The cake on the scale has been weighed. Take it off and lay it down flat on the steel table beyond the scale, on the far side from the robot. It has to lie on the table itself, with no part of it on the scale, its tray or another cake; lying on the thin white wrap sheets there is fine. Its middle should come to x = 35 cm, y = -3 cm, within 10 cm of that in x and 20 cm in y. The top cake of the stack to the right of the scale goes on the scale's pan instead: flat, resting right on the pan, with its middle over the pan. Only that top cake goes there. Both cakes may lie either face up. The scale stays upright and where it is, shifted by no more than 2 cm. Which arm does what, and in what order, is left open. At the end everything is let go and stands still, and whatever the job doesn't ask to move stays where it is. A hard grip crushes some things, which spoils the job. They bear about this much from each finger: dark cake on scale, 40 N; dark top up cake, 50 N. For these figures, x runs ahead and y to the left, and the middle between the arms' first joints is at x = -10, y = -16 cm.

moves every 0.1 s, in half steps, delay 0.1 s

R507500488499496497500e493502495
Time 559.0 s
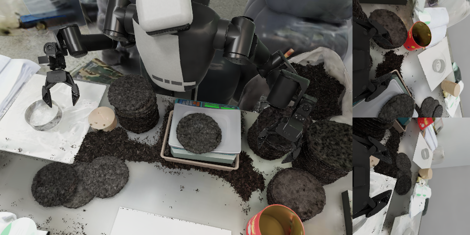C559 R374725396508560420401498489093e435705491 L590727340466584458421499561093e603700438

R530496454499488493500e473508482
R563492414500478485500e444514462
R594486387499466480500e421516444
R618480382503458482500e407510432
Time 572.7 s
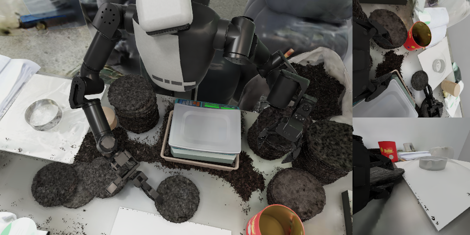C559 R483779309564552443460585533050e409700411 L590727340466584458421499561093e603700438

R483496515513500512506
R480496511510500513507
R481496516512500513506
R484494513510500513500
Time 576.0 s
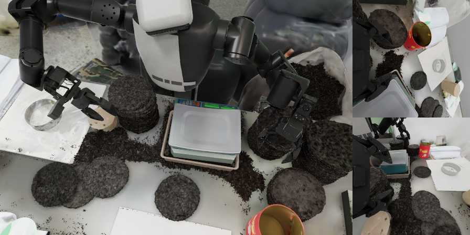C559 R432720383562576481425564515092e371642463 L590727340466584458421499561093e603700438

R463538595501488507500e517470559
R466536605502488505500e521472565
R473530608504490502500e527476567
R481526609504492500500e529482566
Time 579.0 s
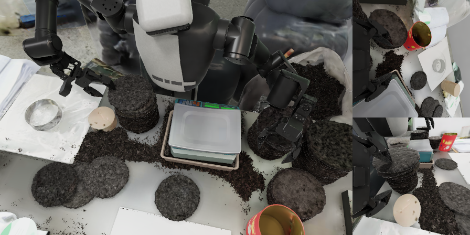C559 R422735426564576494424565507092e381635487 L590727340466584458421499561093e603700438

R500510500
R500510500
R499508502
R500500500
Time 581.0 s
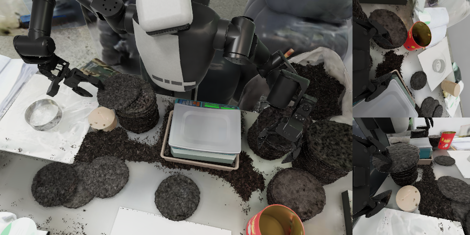C559 R409735426568573494428569506092e379636485 L590727340466584458421499561093e603700438

R511482500497502464482
R510488502498502462486
R507490503498500462481
R507492505500500463486
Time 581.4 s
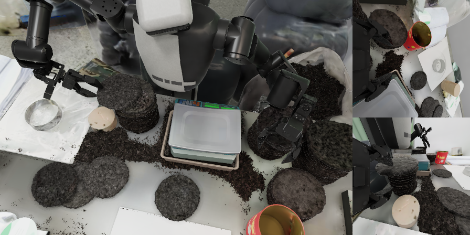C559 R411731426586551492449586503072e376639480 L590727340466584458421499561093e603700438

R507494505500500463481
R507496505500500463486
R505494504500500463481
R503494503500500463487
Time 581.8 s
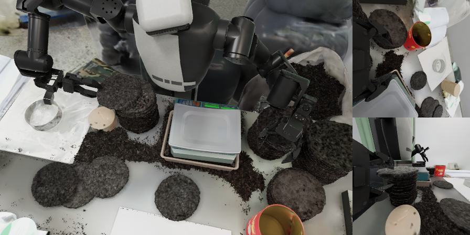C559 R413728426596526492474597502051e373645471 L590727340466584458421499561093e603700438

R503494503498502462481
R503494503498502462486
R502500505502500479491
R500504504502500494500
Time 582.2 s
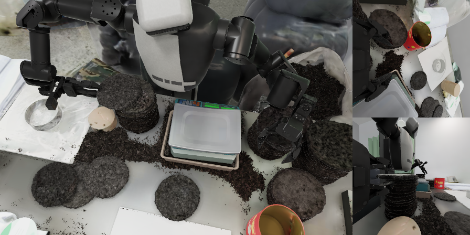C559 R413727426600503491497600500034e371651464 L590727340466584458421499561093e603700438

hold
hold
hold
hold
R497500501500500500474
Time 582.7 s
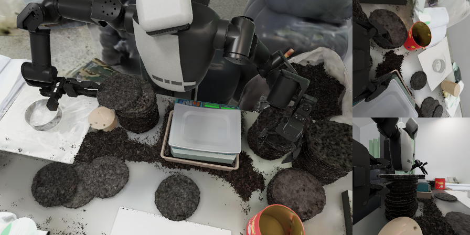C559 R413727426600503491497600500033e371651463 L590727340466584458421499561093e603700438

R496500500502498501474
R493476484502500501481
R492452467501500503494
R490438433497504507494
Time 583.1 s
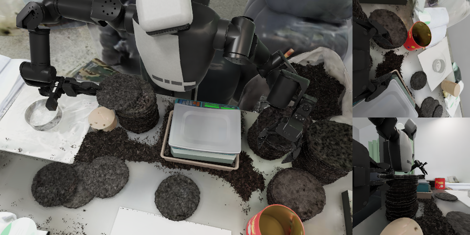C559 R412723424600503491497600503014e371650463 L590727340466584458421499561093e603700438

R491436410496508509494
R491434399495508511490
R492434397497508512490
R492432397497508512490
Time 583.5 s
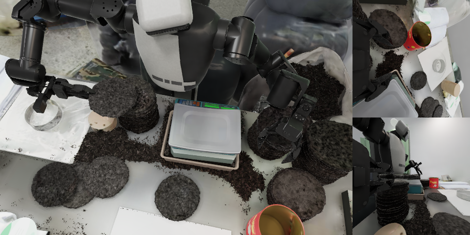C559 R411712408598510486491599505014e371647464 L590727340466584458421499561093e603700438

R492432397497508512490
R490432397497508512490
R490432397497508512490
R494458435497504507490
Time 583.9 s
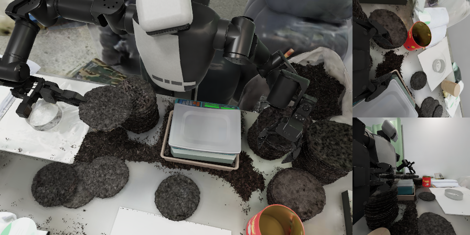C559 R409699386596520479482598507014e370647458 L590727340466584458421499561093e603700438

R496482477
hold
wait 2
R510502496497498501490e500502496
R539516484496490500490e498508478
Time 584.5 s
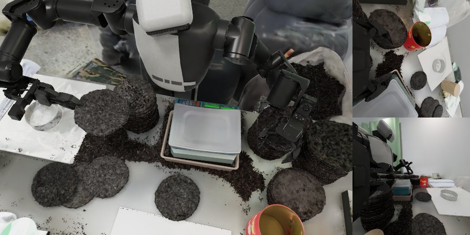C559 R409697383596520479480598505014e369647453 L590727340466584458421499561093e603700438

R582534469494480500490e498516447
R624550460492472499490e501526423
R657560458493468497490e508532406
R686562464493468497490e517536390
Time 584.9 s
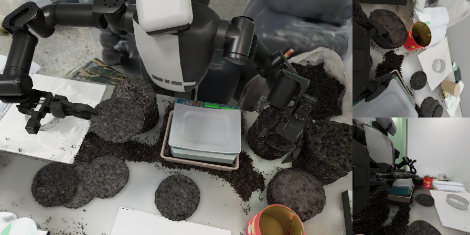C559 R431706374598520493480598495014e371652440 L590727340466584458421499561093e603700438

R709562475495470496490e528540384
R720556491497474497490e541540383
R722552507501476498490e551540385
R714548527506480500490e562538391
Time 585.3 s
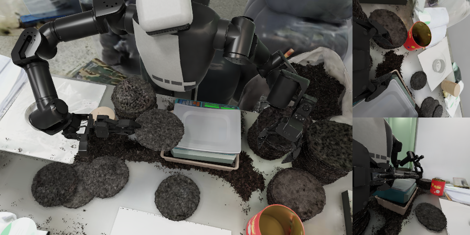C559 R469717369598519508482598489014e376658420 L590727340466584458421499561093e603700438

R694544543509484504490e565534405
R666540555510486506490e565530421
R633534556510488508490e558524437
R596528550510492508490e547518454
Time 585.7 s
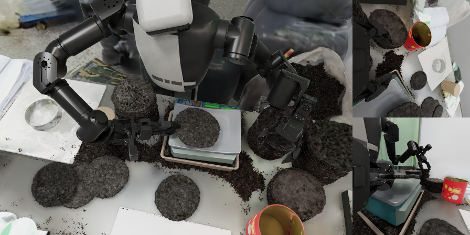C559 R510726377595523519479597492014e389665401 L590727340466584458421499561093e603700438

R554518533507496505490e528510475
R522508515e513504490
R505502504
hold
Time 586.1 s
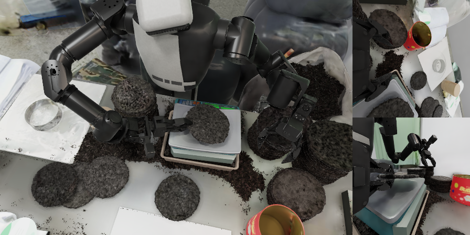C559 R517728381595524522477597495014e394667397 L590727340466584458421499561093e603700438

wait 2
R502512501
R503524503
R501520503
R501516503497498512514
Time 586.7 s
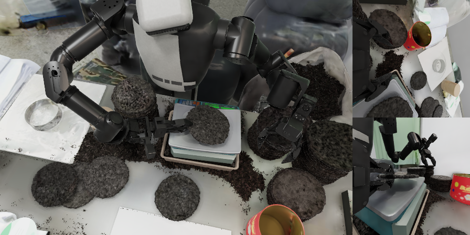C559 R517731381595524522477597495014e394667396 L590727340466584458421499561093e603700438

R502518501493498523512
R504514502492498525521
R503514503492498525515
R504514502492498525522
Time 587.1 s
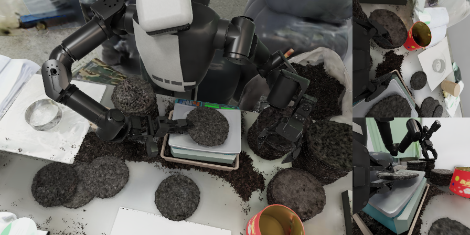C559 R517736381588542521459591490032e395664395 L590727340466584458421499561093e603700438

R504514502492498525516
R491506501492498525516
R479496498494498526509
R483494495496500516505
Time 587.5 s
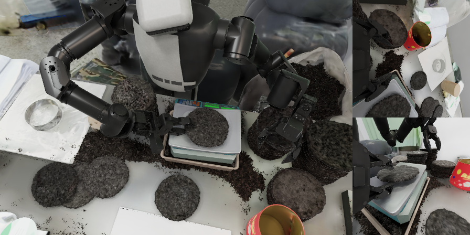C559 R516738381579559520443581485051e395659393 L590727340466584458421499561093e603700438

R481494492494500515507
R473498493495500524506
R481494492496500516505
R475454492
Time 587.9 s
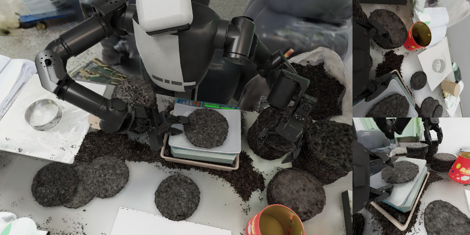C559 R512737380571568517434573483058e393653393 L590727340466584458421499561093e603700438

R461420490
R453410478496502500510
R453418478496500500510
R452424485498500499518
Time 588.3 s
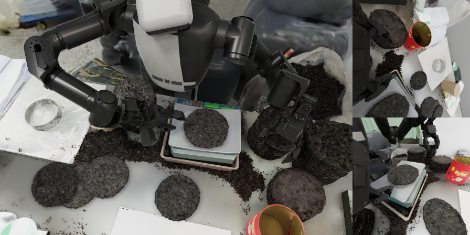C559 R503721379571568518434573483065e388644397 L590727340466584458421499561093e603700438

R452424480498502499514
R470454483497502501509
R490484487
hold
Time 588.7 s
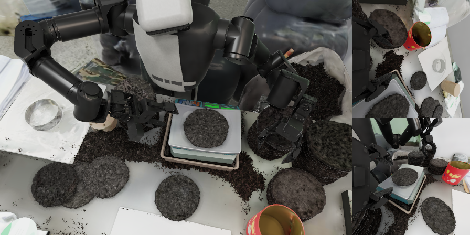C559 R497712377571568517434573483078e385638402 L590727340466584458421499561093e603700438

hold
hold
hold
hold
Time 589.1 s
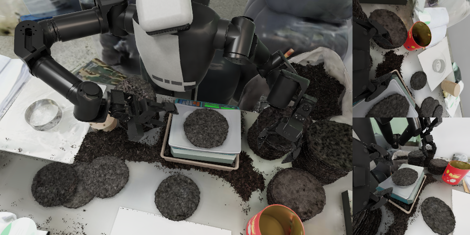C559 R497712377571568517434573483078e385638402 L590727340466584458421499561093e603700438

hold
hold
hold
hold
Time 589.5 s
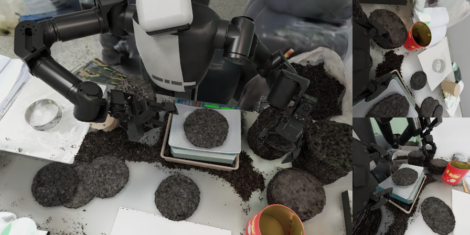C559 R497712376571568517434573483078e385638402 L590727340466584458421499561093e603700438

hold
hold
hold
hold
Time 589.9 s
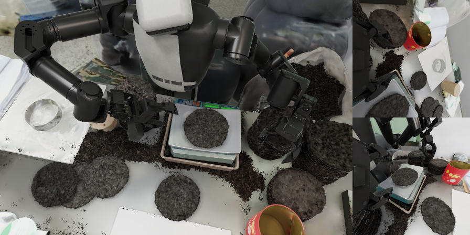C559 R497712376571568517434573483078e385638402 L590727340466584458421499561093e603700438

done
